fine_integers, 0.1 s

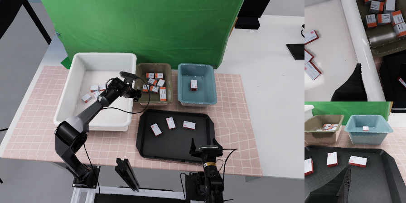R 172 -286 139, 95 5 -31, 6 -100 1, 100. L 382 94 203, 43 -9 -90, -24 -97 -2, 66. Camera -142 -46 1029, 51 3 -86, 6 -100 1
17217,-28619,13852,-25250,-862,-18233,9980,38172,9391,20253,30030,-3794,6933,6567

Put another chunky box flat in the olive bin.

17219,-28629,13864,-25258,-873,-18241,9980,41115,17205,19201,31048,1486,7272,6548
